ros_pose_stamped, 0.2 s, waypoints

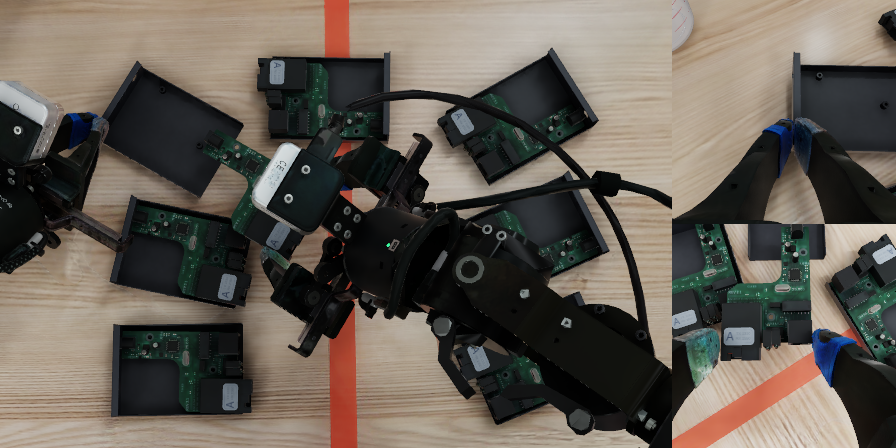R 270 31 48, 35 59 -73, 86 -51 0, 59. L 348 185 27, 72 -41 -56, -50 -86 0, 1. Camera 152 -7 705, 17 1 -99, -1 -100 -1
right_pose: {position: {x: 0.2703, y: 0.0314, z: 0.0481}, orientation: {x: -0.808, y: -0.459, z: -0.321, w: 0.183}}
right_gripper: {position: 0.0587}
left_pose: {position: {x: 0.3482, y: 0.1852, z: 0.0265}, orientation: {x: 0.852, y: -0.231, z: 0.453, w: 0.120}}
left_gripper: {position: 0.0009}

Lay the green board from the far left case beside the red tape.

right_pose: {position: {x: 0.2477, y: 0.0153, z: 0.0514}, orientation: {x: -0.803, y: -0.460, z: -0.331, w: 0.185}}
right_gripper: {position: 0.0413}
left_pose: {position: {x: 0.3462, y: 0.1857, z: 0.0246}, orientation: {x: 0.855, y: -0.231, z: 0.449, w: 0.119}}
left_gripper: {position: 0.0000}
